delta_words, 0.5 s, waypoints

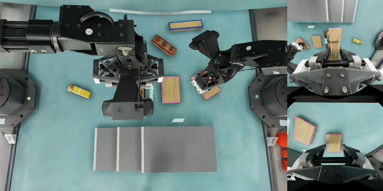R 228 628 184, -1 100 -1, 85 1 53, 65. L -29 483 139, -3 100 -7, -100 -3 -3, 31. Camera 668, 1 98 21, 100 -1 0

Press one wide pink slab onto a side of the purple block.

R right 8 down 10 near 2 tipright 2 open 2 L left 1 up 1 near 2 cw 1 close 31
